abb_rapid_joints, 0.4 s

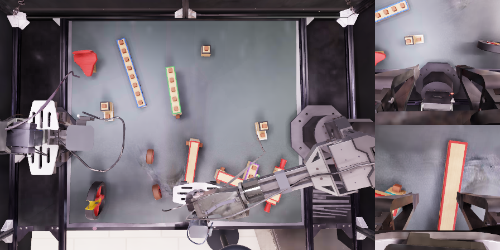R joints 21 25 -4 1 68 -67, -164 -37 74, -5 1 -100, 3 100 1, 52. L joints -3 -33 23 1 97 -5, -2 285 267, -1 -3 -100, -100 1 1, 54. Camera 0 -1 846, 4 -1 -100, -1 -100 1
T_ROB_R: MoveAbsJ [21.0,25.1,-4.3,1.2,68.5,-67.1], vmax, fine, tool0;
T_ROB_R: g_MoveTo 52.4;
T_ROB_L: MoveAbsJ [-2.9,-33.1,23.1,1.0,97.4,-5.2], vmax, fine, tool0;
T_ROB_L: g_MoveTo 53.6;

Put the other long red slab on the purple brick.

T_ROB_R: MoveAbsJ [19.3,28.1,-10.0,3.7,70.1,-64.3], vmax, fine, tool0;
T_ROB_R: g_MoveTo 53.6;
T_ROB_L: MoveAbsJ [-2.5,-31.3,23.0,1.1,97.2,-5.3], vmax, fine, tool0;
